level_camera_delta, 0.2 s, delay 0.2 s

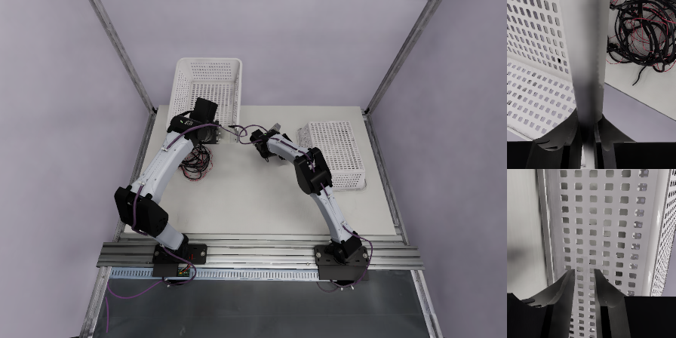R 204 909 617, 75 44 50, 50 -87 3, 19. L -195 707 559, 0 80 60, -2 60 -80, 8. Camera 972, 0 87 50, 100 0 0

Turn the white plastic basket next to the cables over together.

R505442492485487500542 L500500500500500500492
